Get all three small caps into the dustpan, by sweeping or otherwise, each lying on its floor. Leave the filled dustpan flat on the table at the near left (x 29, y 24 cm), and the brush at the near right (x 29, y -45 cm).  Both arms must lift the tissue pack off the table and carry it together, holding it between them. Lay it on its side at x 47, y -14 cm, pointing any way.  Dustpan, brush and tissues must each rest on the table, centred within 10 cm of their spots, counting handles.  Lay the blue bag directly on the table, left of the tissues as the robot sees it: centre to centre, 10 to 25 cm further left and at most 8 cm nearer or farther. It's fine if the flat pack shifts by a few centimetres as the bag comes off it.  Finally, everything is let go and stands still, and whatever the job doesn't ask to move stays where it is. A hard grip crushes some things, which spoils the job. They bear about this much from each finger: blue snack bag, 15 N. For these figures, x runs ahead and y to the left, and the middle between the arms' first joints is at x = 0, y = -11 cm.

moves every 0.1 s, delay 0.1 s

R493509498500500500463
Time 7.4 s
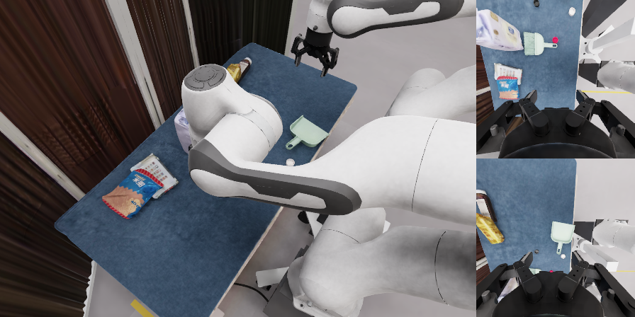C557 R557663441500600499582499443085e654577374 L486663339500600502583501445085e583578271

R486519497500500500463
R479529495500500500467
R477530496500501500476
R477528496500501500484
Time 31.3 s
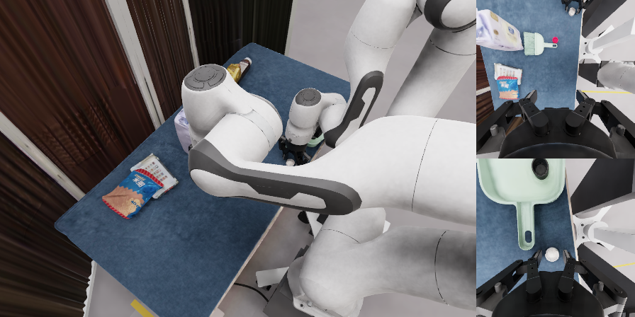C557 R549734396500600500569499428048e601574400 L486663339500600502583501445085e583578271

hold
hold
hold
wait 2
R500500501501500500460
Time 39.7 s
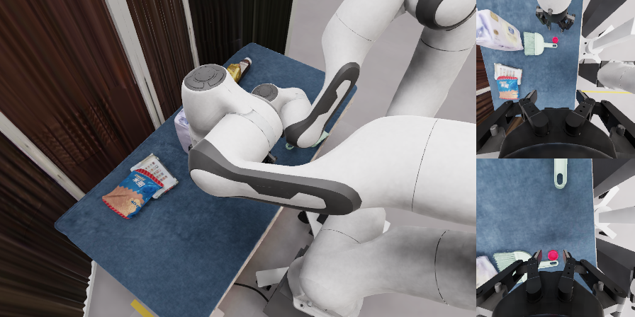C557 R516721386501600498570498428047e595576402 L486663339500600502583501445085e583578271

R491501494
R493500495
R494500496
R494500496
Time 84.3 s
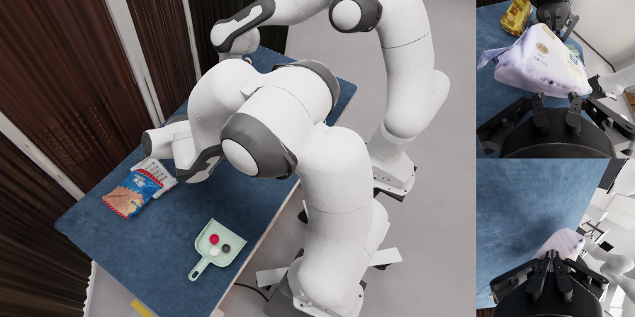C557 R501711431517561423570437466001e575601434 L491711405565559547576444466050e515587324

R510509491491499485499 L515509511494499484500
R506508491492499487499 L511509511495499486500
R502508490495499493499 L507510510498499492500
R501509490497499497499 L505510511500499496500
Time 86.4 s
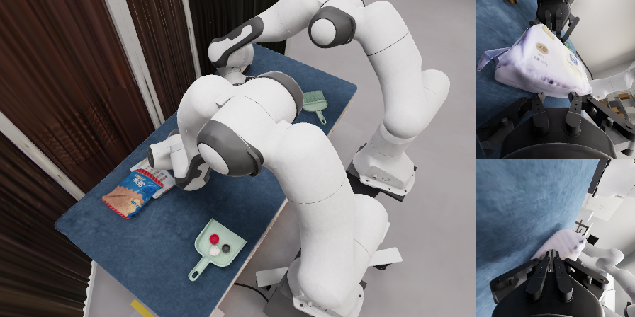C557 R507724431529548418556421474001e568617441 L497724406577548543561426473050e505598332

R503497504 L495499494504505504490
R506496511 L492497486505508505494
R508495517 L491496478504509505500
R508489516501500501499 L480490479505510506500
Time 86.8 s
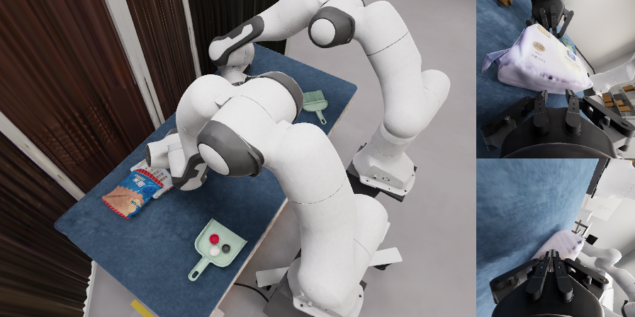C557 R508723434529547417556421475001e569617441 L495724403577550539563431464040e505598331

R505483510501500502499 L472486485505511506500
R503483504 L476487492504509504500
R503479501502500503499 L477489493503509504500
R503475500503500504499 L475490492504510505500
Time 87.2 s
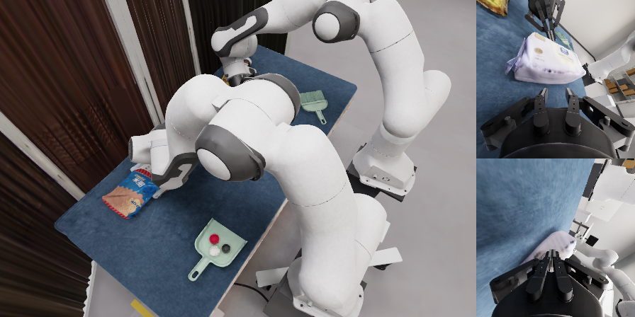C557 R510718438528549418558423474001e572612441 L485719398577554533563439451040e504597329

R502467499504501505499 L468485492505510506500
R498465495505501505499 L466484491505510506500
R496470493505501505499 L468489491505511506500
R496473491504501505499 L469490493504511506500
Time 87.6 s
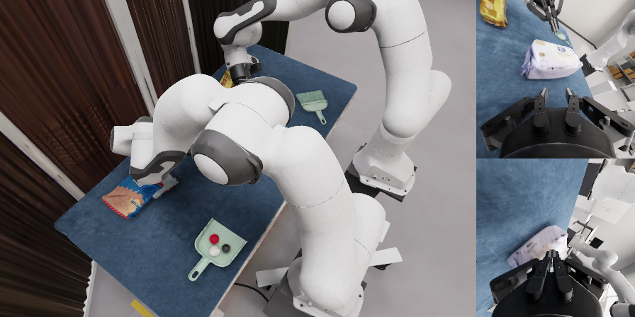C557 R509705438524556421563429469001e577602437 L473713395576559526561450438040e502599328

R488480484504501506499 L470491493504511506500
R481489477505501507499 L470494491505512506500
R480497475505501506499 L475496492504510505500
R481498475505501505499 L478498494504510505500
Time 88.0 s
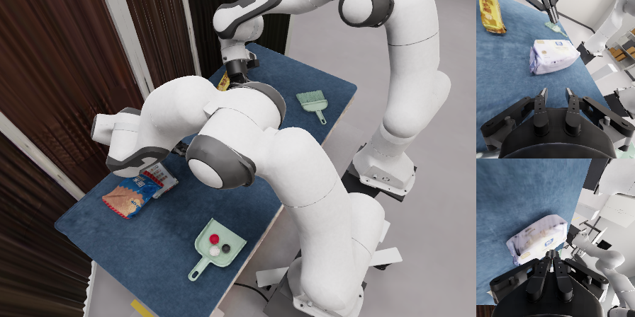C557 R502698431518563425569438464001e580594431 L461710393574565519554460426040e499602328

R480498477504501505499 L480499494505511506500
R480500477504501504499 L481499494504510506500
R479500475504501504499 L480501493504510506500
R479500476504501505499 L479501493505511506500
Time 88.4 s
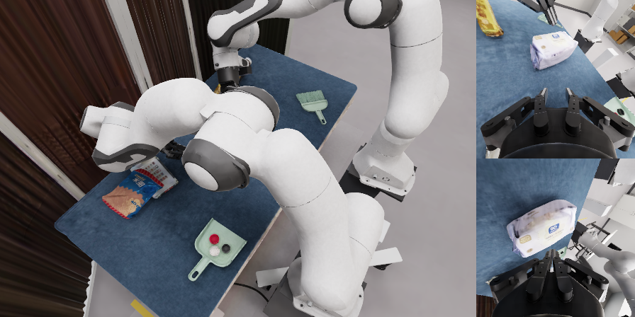C557 R493698421512569429573445460001e579592426 L452709392570570514546471416040e496605329

R481499477504501505499 L480501494505510506500
R480500475504501505499 L479502494504510506500
R479500476504501505499 L479503493505511506500
R480501478504501505499 L479503495504510506500
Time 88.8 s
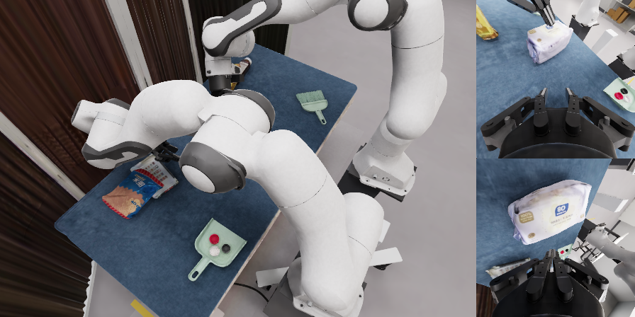C557 R484698412506574433577453456001e578590421 L444709390564576509535481408040e495608329

R479502476505501505499 L479503494504510506500
R478502475505501505499 L478503493505511507500
R480501477504501505499 L480503494505510506500
R480502477504501505499 L480504493504510505500
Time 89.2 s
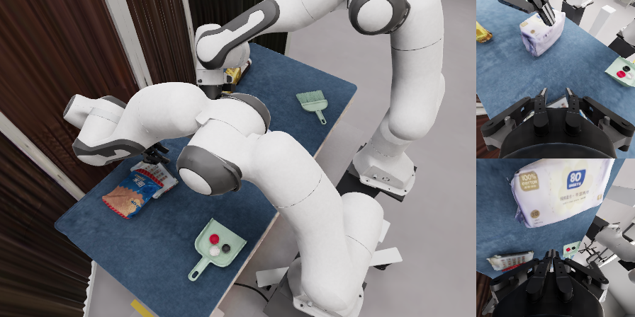C557 R475699402500578438580463453001e576590417 L435710389558581506522492403040e493611329

R479504478504501505499 L478504494504511506500
R479505477504501504499 L479503495504510506500e493507495
R478505476504501505499 L479503494505510506500e494504494
R477506478505501506499 L478503493506511507500
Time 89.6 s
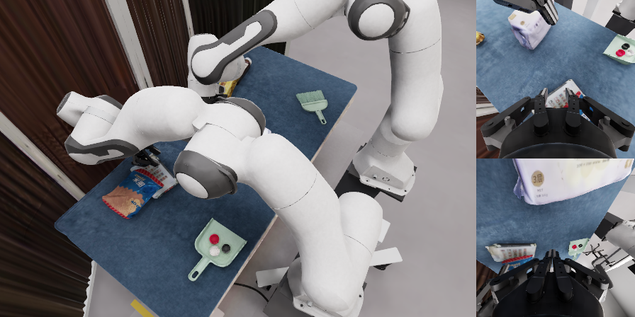C557 R466700392493581442582471450001e574591413 L427712387552586504508500400040e491613329

R479506479504501505499 L479504494504510506500
R479507477504501505499 L481503495504510506500
R477506478505501505499e489507486 L478504495505511507500
R479507479505501505499e489507486 L479503493505509506500
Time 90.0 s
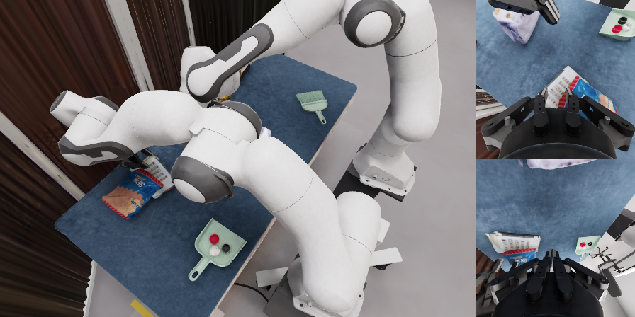C557 R457703383486584447583481448001e570594410 L418713386544590504492508401040e489615328

R478508476505500505499 L480503493504509506500
R477509479505501506499 L479503494505511507500
R478509482504501505499 L480503495504510506500
R479509478504501505499 L480503494504510505500
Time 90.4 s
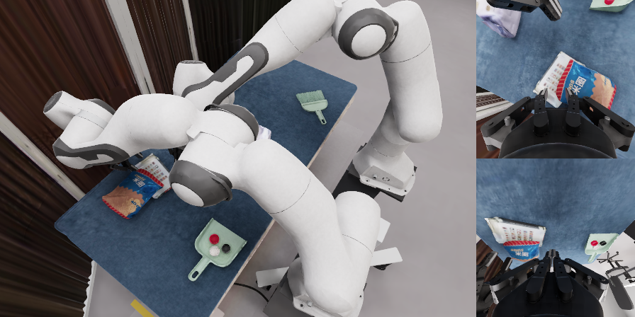C557 R448706373479586453584492447001e565598404 L410713384535593505477514404040e488616327

R477508478505501505499 L477504494505511506500
R478508480505501505499 L479504495505509507500
R478509478505501505499 L481503494505509506500
R477509479505501506499 L480503495505511507500
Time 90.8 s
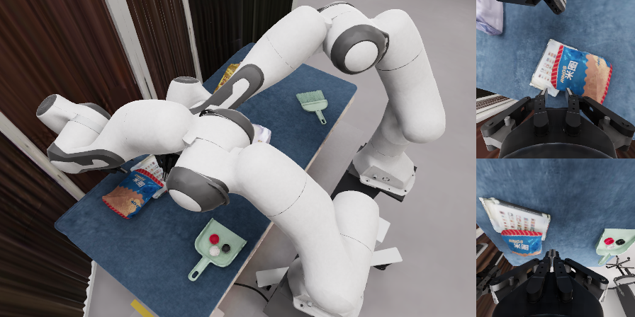C557 R439710364472587459584502446001e560603398 L401715383527596508462518409040e486618326

R478509480505501505499 L480503495505510506500
R480509480504501505499 L481504495504509505500
R482507485504501504499 L483503495504508505500
R484505487503501504499 L484502495503507505500
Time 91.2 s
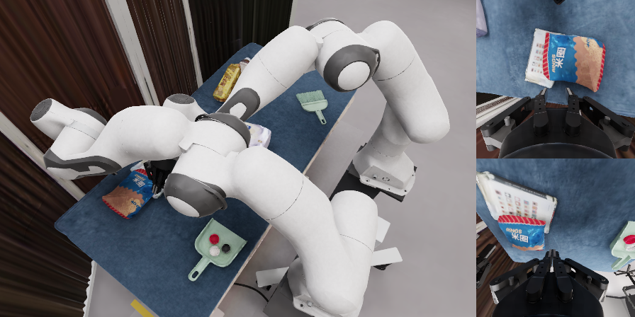C557 R431714355465586464583512446001e556609392 L394716382520597511448521417040e485620324

R487504488503501503499 L488502496502506504500
R491502493 L493502497501504502500
R493503495501500501499 L494502498502503502500
R493502496501500501499 L494501497501503501500e495503490
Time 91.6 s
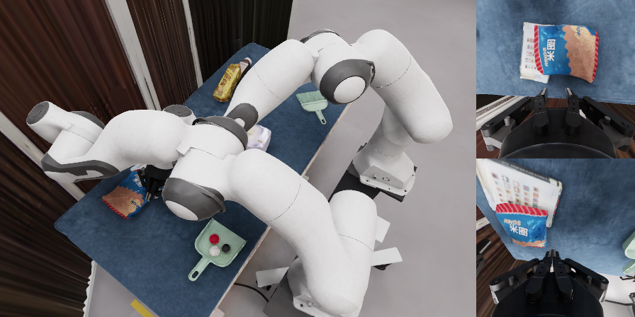C557 R426715350461586467582517445001e553614387 L389716381516598514441521422040e484621323

R493502495 L494501496501503501500e494504489
R494502495501501501499 L494501496501502501500
R495501496501501502499 L495502497501502501500
R494501497 L496502499501503502500
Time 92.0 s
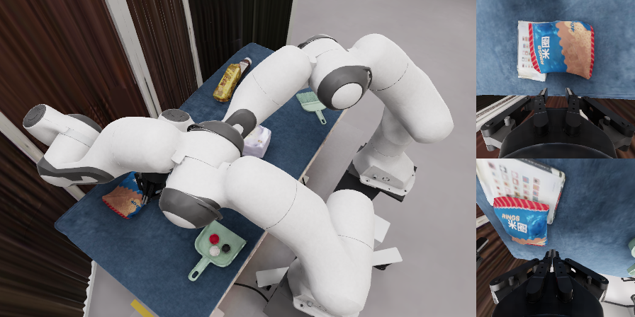C557 R424716348459586468582519446001e552616386 L387716380515598515438521424040e482622320

R495502496502500501499 L496502498501503502500
R496501498 L497501497
L499501497
L500500498
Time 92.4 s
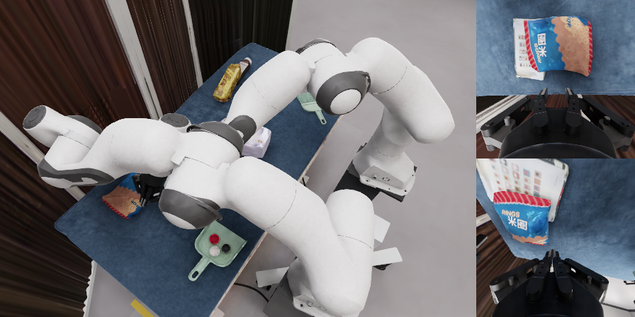C557 R422717347458586470582521446001e552618384 L386716380513598516436521426040e482623320

L500500498
L500500497
L500500497
hold
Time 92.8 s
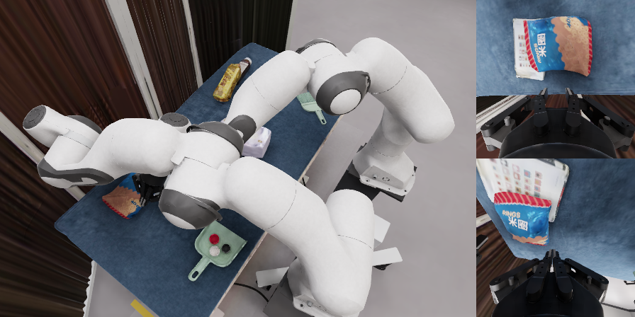C557 R422717347458586470581521446001e552618384 L385716380513598516436521426040e482623320

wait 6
R501503500 L500503500
R501506499 L500506500
R500508499 L500509499
R499506499 L499507500
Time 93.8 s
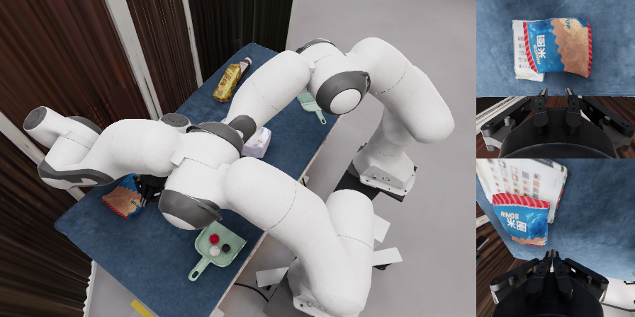C557 R423718347459586470582520446001e552618384 L386718380514598515436521426040e482623319

R498506500 L500507500
R498506499 L500506500e496505493
R498508499 L500509500e495506492
R498507499 L498507499
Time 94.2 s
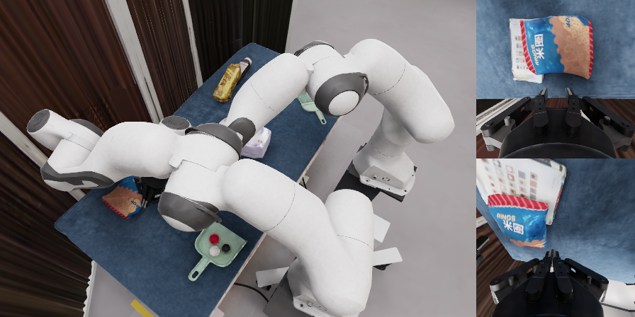C557 R423721347459586470582520446001e551620384 L386720379514598515435521427040e481623319

R498506500 L499507500
R498506499 L500507502
R499508499 L500509501
R498507499 L499507499
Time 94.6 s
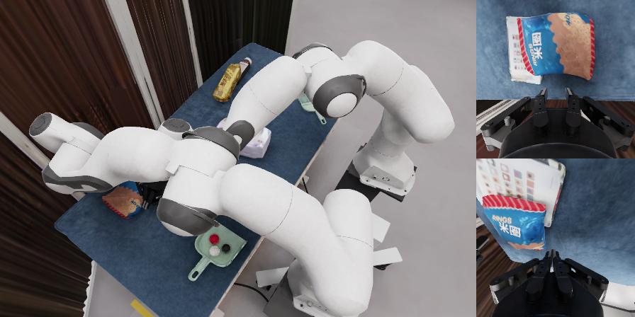C557 R423723347459586470582520446001e550621384 L387723379514598516435521427040e480625317

R498506499 L499506499e496507494
R498506499 L499507499e495507493
R499508499499501500499 L499509499
R498507500 L499508500
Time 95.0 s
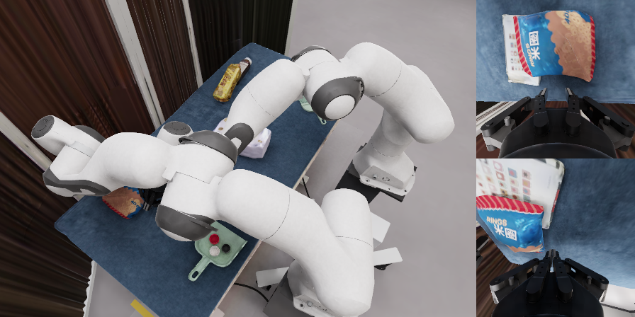C557 R423726347459586470581520446001e550623384 L387725379514598515435521426040e479626315

R498506500 L500506502
R498506499 L499507501
R499508498 L499509499
R498507499 L499508499
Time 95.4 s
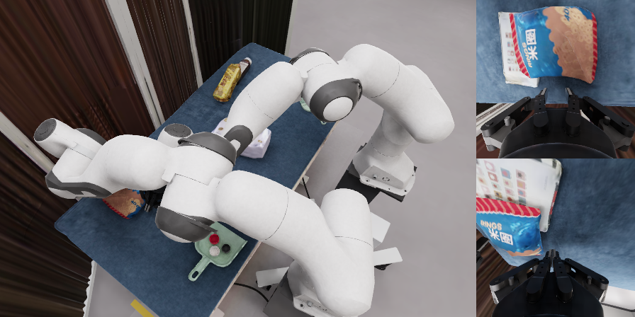C557 R423728346459586470581520445001e549624384 L387728379514598516435521427040e479627315

R498506499 L499506500e496507494
R498506499 L499507499e496508494
R499508499 L499509499
R498507499 L499508499
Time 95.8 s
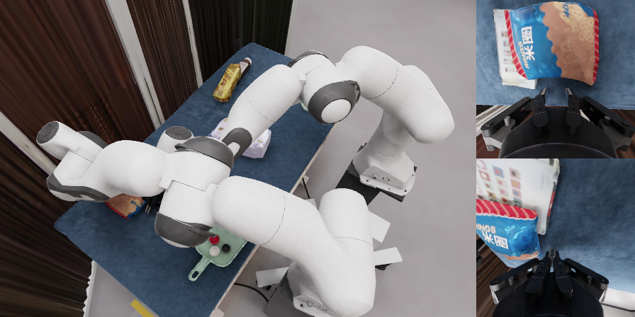C557 R423731346459586470581520445001e549626384 L387730378514598516435521426040e478628313

R498503499 L500504502
R498500499
hold
hold
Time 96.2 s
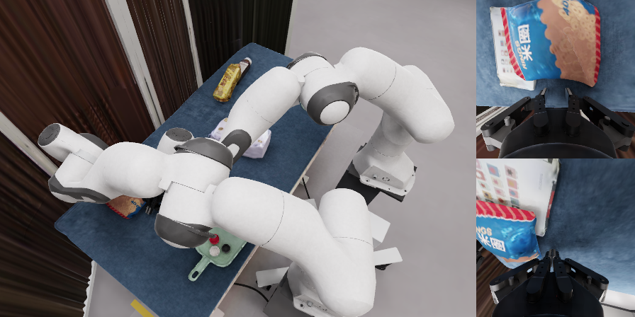C557 R423732346459586470581520445001e548627384 L387731378514598516435521427040e477629313

hold
hold
hold
hold
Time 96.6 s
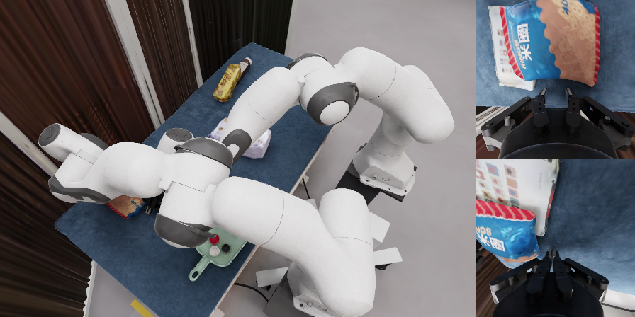C557 R423732346458586470581520445001e548627384 L387732378513598516435520426040e477629313

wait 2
R496500504 L503500497
R494501506 L506500495
R495501505 L507500494
R496500503 L507500494
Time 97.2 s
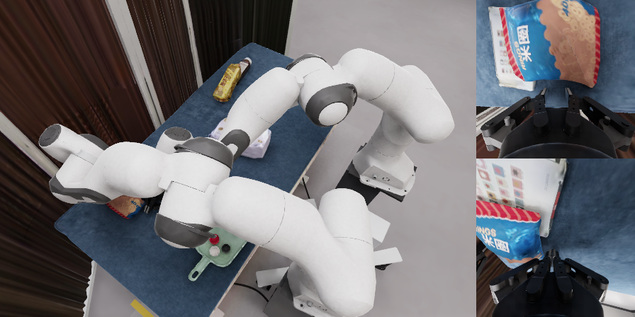C557 R421732348458586470581520445001e548628384 L388732378513598516436520426040e478628313

R496499503 L506500495
R496500504 L506500496
R497501504 L506500496e498497490
R498501502 L505500497e498499490
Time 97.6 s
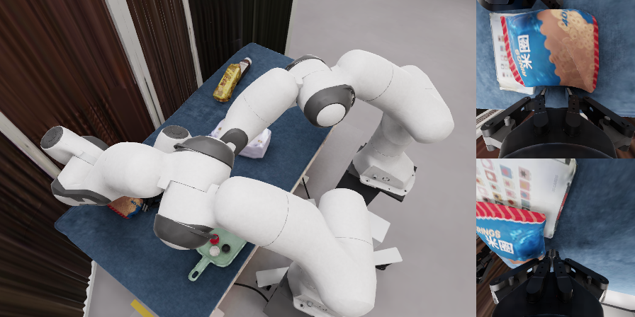C557 R420732349458586470581520445001e547630384 L389732376513598516436520426040e478625311

R498500502 L504500496
R498500503 L503500497
R498500503 L504500497
R497500503 L505500496
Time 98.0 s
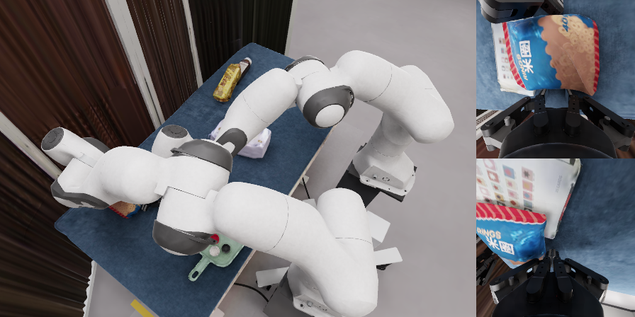C557 R419732349458586470581520445001e547631385 L390732375513598516436521426040e478625309

R497500503 L505500496
R498499503 L504500497
R498499503 L504500497
R498499503 L504500497
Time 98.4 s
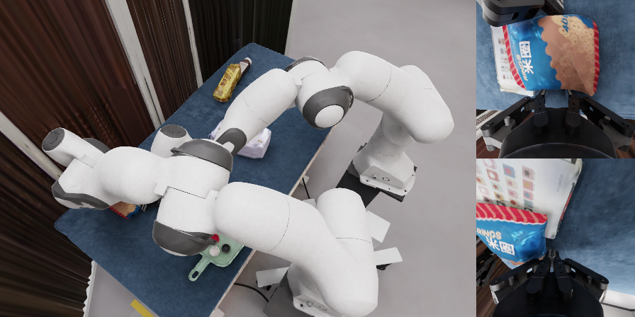C557 R419732349459586469581519445001e547630385 L390732375512598516436521426040e478624308

R498499503 L504500497
R498499503 L504500497
R498499503 L504500497
R498499503 L504500497
R497488504 L505489497
R497476505 L506477496
R505467506 L515468498499502498500
R513468508501502500499 L524470500499502497500
R524483510501504501499 L535485503499503498500
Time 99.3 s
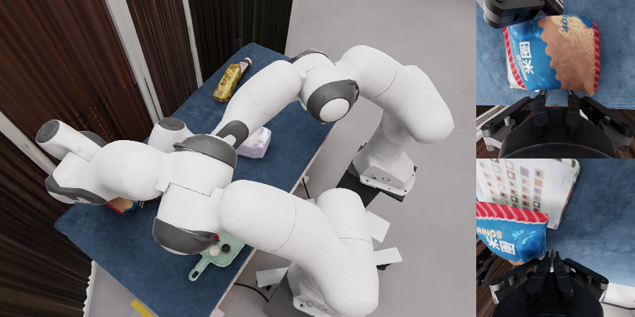C557 R420723349459586469581519445001e549624385 L392722375512598516434520427040e480618308

R529493511501504502499 L540495504499503499500
R529499511501504501499 L540501504499503499500
R528497511501504501499 L539500503499503498500e510480489
R527496511500504501499 L538498503499503498500e510481489
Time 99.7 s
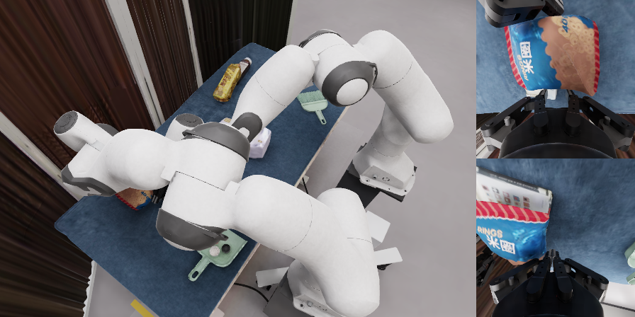C557 R431721351458586472579520441001e555612386 L405720379513598515431520430040e485609306

R527497510500504502499 L538500502
R528498511500503501499 L539500503499503500500
R529497511501503501499 L540500504499504500500
R527496510501503501499 L539500502499503499500
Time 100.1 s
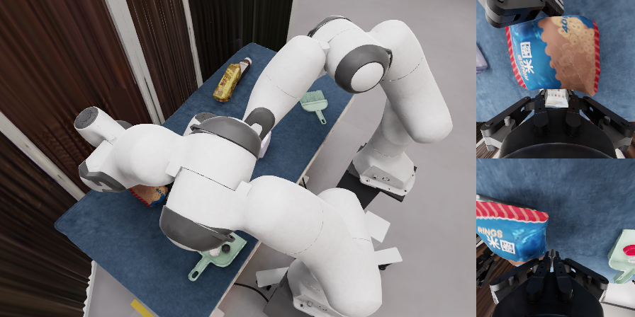C557 R443721354456586474576520438001e559604388 L418720382514598515428521433040e489603304

R527496510500504501499 L539500502499503499500
R528497510500504501499 L539500503499503499500
R527497511500503501499 L539500503499503499500
R528497511501503502499 L539500502499503499500
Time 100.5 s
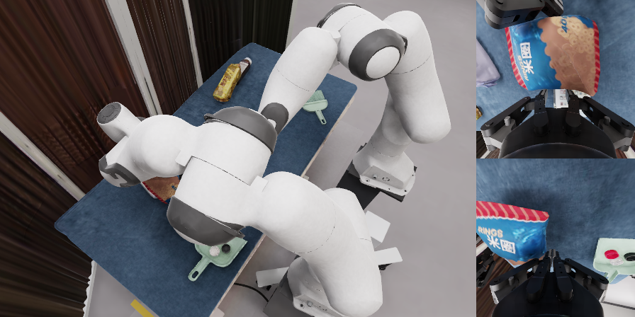C557 R456721356455586476573519434001e564598390 L431720386515598514425520437040e494597304

R528497511500503501499 L539500502499503499500
R527497511501504501499 L539501503499503499500
R527496511501504501499 L539500502499503499500
R527496510501504502499 L539501502499503499500
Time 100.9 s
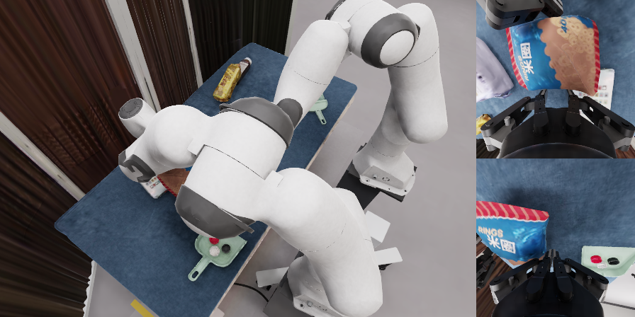C557 R468721358454586478570520431001e569593393 L445719389515598514423521440040e498592305

R527497510500503501499 L539501501498503499500
R527498511500503501499 L539502502498503499500
R526499511500504501499 L539503502498503499500
R522500510501504501499 L534504501499503499500
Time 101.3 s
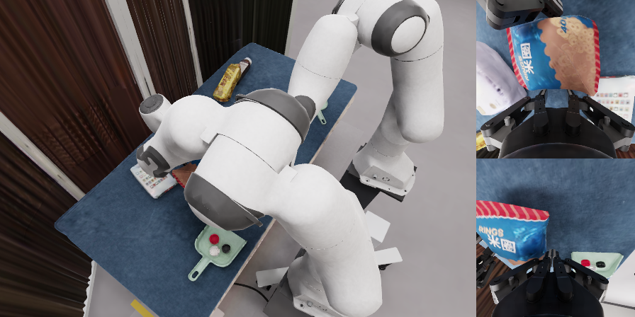C557 R480721360453586480567520428001e572589396 L458720392516598513420521444040e502589306

R512510508 L522514497
R502519506 L511524494
R498522506 L507527494
R496517507 L506522496
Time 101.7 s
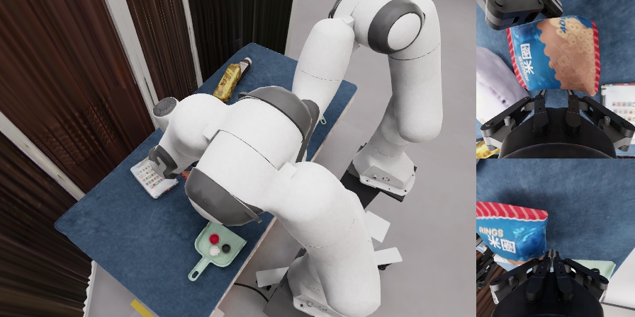C557 R486727361453586481565520427001e571591398 L465725393517598513419521445040e502589308

R494508505 L504513495
R494508505 L504513494
R496506505 L505511495
R495501506 L505506495
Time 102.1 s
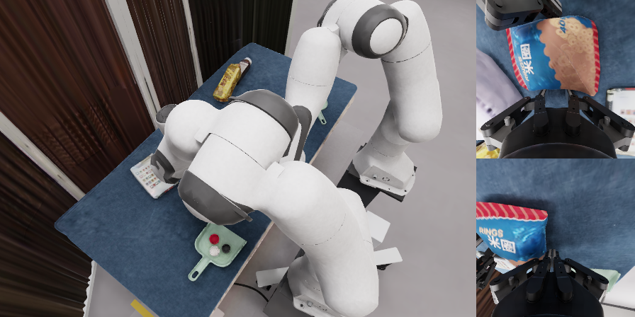C557 R486732362453586481565520427001e566596400 L465731393517598513419521445040e499593310

R500500500500500500499 L500500500500500500500
R500500500 L500500500
hold
R500499498 L502501498
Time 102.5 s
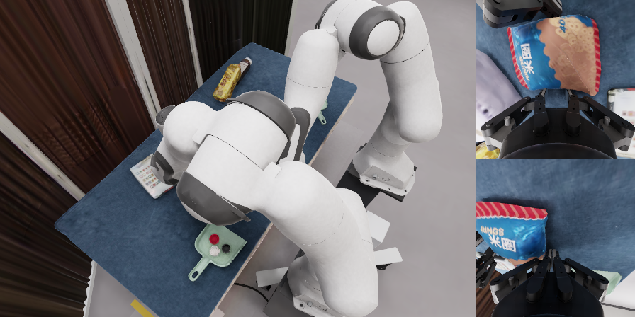C557 R486733361453586482565520427001e565597400 L464732393517598513419521445040e498593310

R500500499 L502500498
L502500499
hold
hold
hold
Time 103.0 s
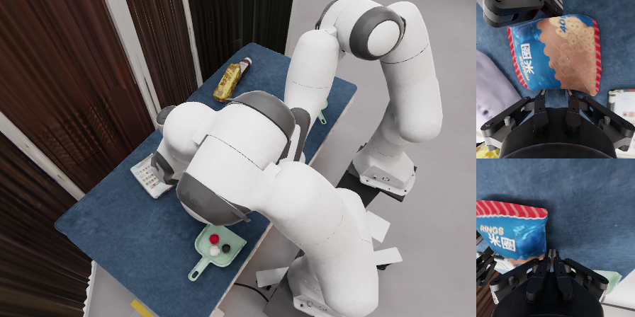C557 R486732361453586481565520427001e565596400 L465732393517598513419521445040e498593310

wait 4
R504496496 L498498502
R506494492 L496497505
R508493490 L495496507
R507495491 L495497507
R506496494 L496499506
R505496495 L496499506
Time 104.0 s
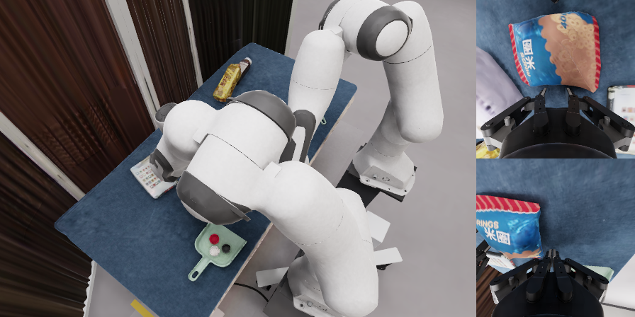C557 R488730357453586481565520427001e567595397 L464731394517598513419521445040e498593310

R506495494 L495498506
R506496494 L496498506
R505497496 L497499505
R503498498 L497500503
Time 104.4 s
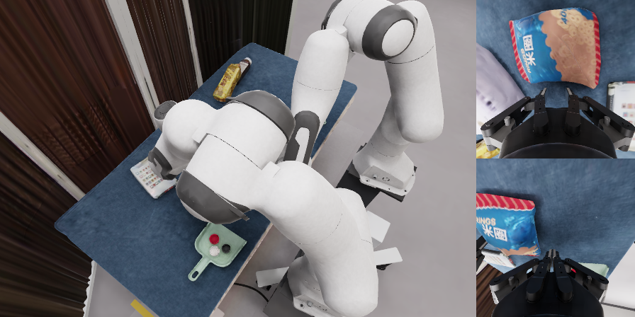C557 R490729355453586481565520427001e568593396 L463730396517598513419521445040e498594310

L498500502
L498500502
L498500502
L498500502
L499500502
hold
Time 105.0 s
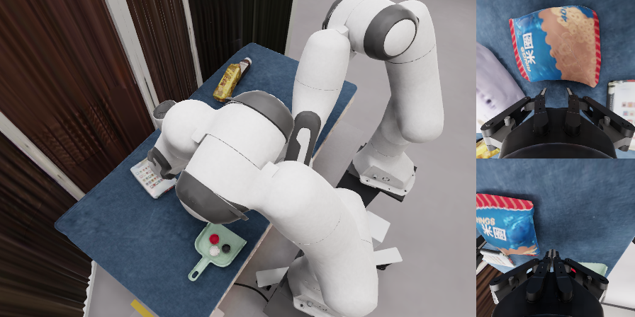C557 R490729355453586481565520427001e568593395 L462730396517598513419521445040e498594311

hold
hold
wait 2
R502490497500500500540 L499488501500500500540
R505479494500500500540 L498476502500500500540
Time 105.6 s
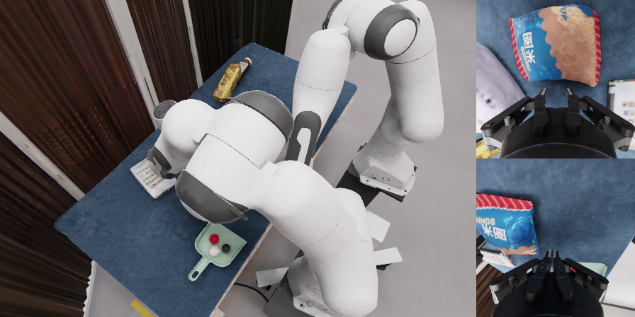C557 R490728355453586482565520427003e570592395 L462730397517598513419521445042e498593310

R506462492500499499540 L495458500499500500540
R506453492501499497540 L492449498499500500533
R503463500502500496540 L485447495500500499524
R500472501502500495540 L490470495500500499515
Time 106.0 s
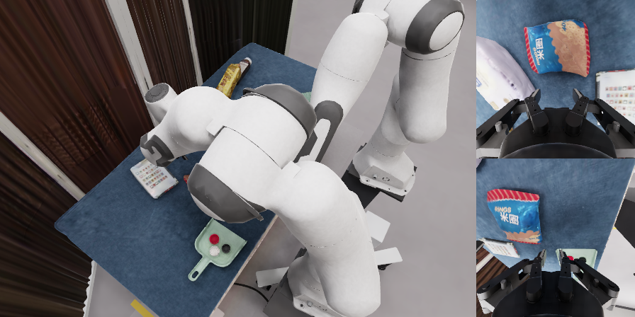C557 R492713353454587482566519427034e583582388 L459713397516598513419521445074e504588308

R498490504502500497540 L497493496500500499507
R495483505502500496539 L495486497
R496473502501500495530 L491482498
R498470505502500493522 L486471494
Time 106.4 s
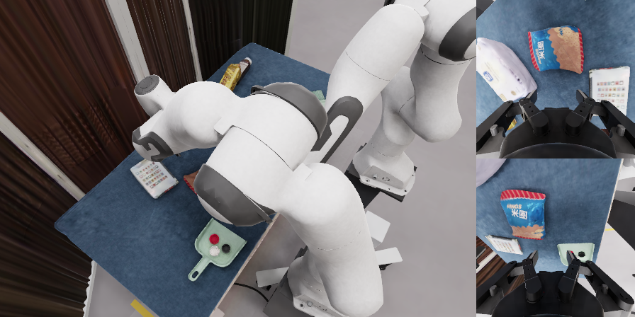C557 R491705353459589484567518428067e594577382 L456705396517598513419522445085e507585306

R498471509503500494514 L491478494
R497483507502500497505 L493485496
R499495501 L496492496
R500504499 L503502500
